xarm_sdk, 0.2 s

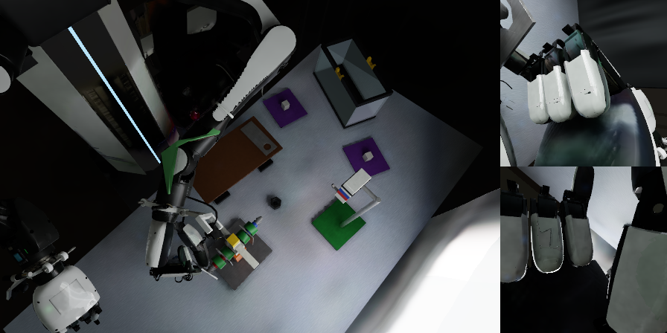R 326 -344 129, 0 10 -99, -100 4 1, 44, tips 39 102 69, 40 34 75, 23 74 8, 39 72 -5, 53 72 -17. L 438 -101 138, 42 8 -90, 27 -96 4, 1, tips 32 -87 67, 31 -58 69, 19 -74 9, 32 -73 -5, 47 -73 -20. Camera 541 -50 857, -27 23 -93, 65 76 0
right.set_servo_cartesian([325.8, -344.0, 128.6, 179.6, 5.8, -92.5])
right.set_gripper_position(397)
right.move_thumb(38.9, 102.2, 68.7)
right.move_index(39.8, 33.6, 74.8)
right.move_middle(23.4, 73.8, 8.2)
right.move_ring(38.6, 71.8, -4.9)
right.move_little(52.8, 72.4, -16.7)
left.set_servo_cartesian([438.4, -101.2, 138.2, 177.4, -25.5, 16.9])
left.set_gripper_position(11)
left.move_thumb(31.7, -86.8, 67.1)
left.move_index(30.5, -58.3, 68.7)
left.move_middle(19.5, -73.8, 8.8)
left.move_ring(32.0, -72.8, -4.8)
left.move_little(47.3, -72.7, -19.9)

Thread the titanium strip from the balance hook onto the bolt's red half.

right.set_servo_cartesian([325.7, -343.8, 128.5, 179.6, 5.9, -92.5])
right.set_gripper_position(450)
right.move_thumb(38.9, 101.8, 68.7)
right.move_index(39.8, 34.2, 74.7)
left.set_servo_cartesian([438.5, -93.4, 138.1, 177.5, -25.5, 16.9])
left.set_gripper_position(0)
left.move_thumb(31.7, -86.9, 67.2)
